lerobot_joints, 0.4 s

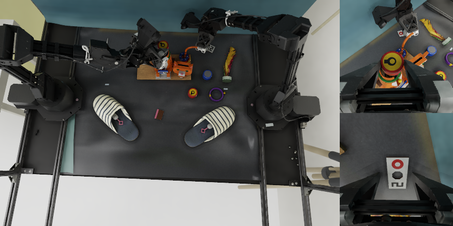R joints -45 25 10 -2 60 -20, 296 -186 12, -4 -9 -100, 91 -42 0, 57. L joints 8 1 24 64 36 -85, 167 17 204, 59 -56 -58, -68 -74 1, 41. Camera -269 -23 943, 23 0 -97, 4 -100 1
{"right_j1.pos": -45.2, "right_j2.pos": 24.9, "right_j3.pos": 9.9, "right_j4.pos": -2.4, "right_j5.pos": 60.0, "right_j6.pos": -19.6, "right_grip.pos": 88, "left_j1.pos": 7.5, "left_j2.pos": 0.6, "left_j3.pos": 23.8, "left_j4.pos": 63.6, "left_j5.pos": 35.7, "left_j6.pos": -84.6, "left_grip.pos": 63}

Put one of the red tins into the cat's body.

{"right_j1.pos": -45.5, "right_j2.pos": 25.2, "right_j3.pos": 10.1, "right_j4.pos": -2.5, "right_j5.pos": 59.9, "right_j6.pos": -19.5, "right_grip.pos": 89, "left_j1.pos": 8.4, "left_j2.pos": 1.1, "left_j3.pos": 25.2, "left_j4.pos": 65.7, "left_j5.pos": 33.8, "left_j6.pos": -86.7, "left_grip.pos": 45}
